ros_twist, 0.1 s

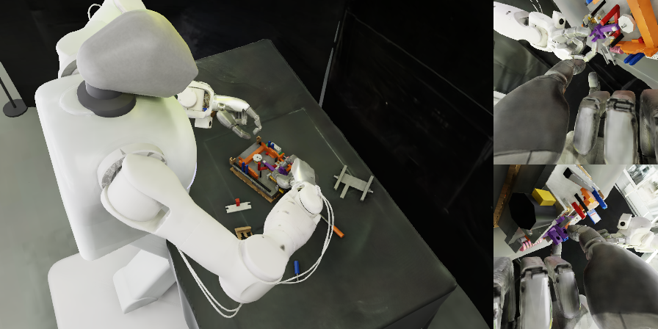R 433 -73 86, -18 73 -66, -97 -24 -1, 20, tips -47 -82 196, -44 -108 196, -27 -77 97, -8 -80 92, 11 -86 81. L 395 40 151, 17 -81 -56, 96 26 -9, 15, tips -44 81 193, -45 103 191, -27 78 98, -5 79 94, 13 85 84. Camera -59 -776 1223, 29 53 -80, 89 -46 1

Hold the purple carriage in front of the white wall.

right_twist: {linear: {x: 0.000, y: 0.000, z: -0.012}, angular: {x: 0.00, y: 0.00, z: 0.00}}
right_gripper: {position: 0.000}
right_thumb: {thumb_x: 0.000, thumb_y: 0.000, thumb_z: 0.000}
right_index: {index_x: 0.000, index_y: 0.000, index_z: 0.000}
right_middle: {middle_x: 0.000, middle_y: 0.000, middle_z: 0.000}
right_ring: {ring_x: 0.000, ring_y: 0.000, ring_z: 0.000}
right_little: {little_x: 0.000, little_y: 0.000, little_z: 0.000}
left_twist: {linear: {x: 0.000, y: 0.000, z: 0.000}, angular: {x: 0.00, y: 0.00, z: 0.00}}
left_gripper: {position: 0.017}
left_thumb: {thumb_x: 0.000, thumb_y: 0.000, thumb_z: 0.000}
left_index: {index_x: 0.000, index_y: 0.000, index_z: 0.000}
left_middle: {middle_x: 0.000, middle_y: 0.000, middle_z: 0.000}
left_ring: {ring_x: 0.000, ring_y: 0.000, ring_z: 0.000}
left_little: {little_x: 0.000, little_y: 0.000, little_z: 0.000}
